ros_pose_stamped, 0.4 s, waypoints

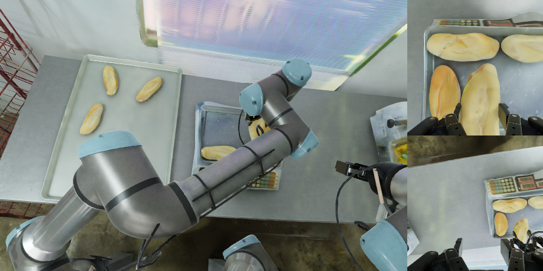R 359 -419 419, 45 -7 -89, 13 99 -1, 61. L 577 -254 191, -1 0 -100, -2 100 0, 58. Camera 165 26 972, 40 -9 -91, 6 -99 13
right_pose: {position: {x: 0.3590, y: -0.4194, z: 0.4186}, orientation: {x: 0.061, y: 0.970, z: -0.020, w: 0.235}}
right_gripper: {position: 0.0608}
left_pose: {position: {x: 0.5771, y: -0.2540, z: 0.1912}, orientation: {x: 0.011, y: -1.000, z: -0.002, w: 0.003}}
left_gripper: {position: 0.0580}

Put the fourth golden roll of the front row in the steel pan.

right_pose: {position: {x: 0.3592, y: -0.4195, z: 0.4181}, orientation: {x: 0.063, y: 0.970, z: -0.017, w: 0.234}}
right_gripper: {position: 0.0610}
left_pose: {position: {x: 0.5775, y: -0.2530, z: 0.1655}, orientation: {x: 0.017, y: -1.000, z: 0.000, w: -0.002}}
left_gripper: {position: 0.0575}
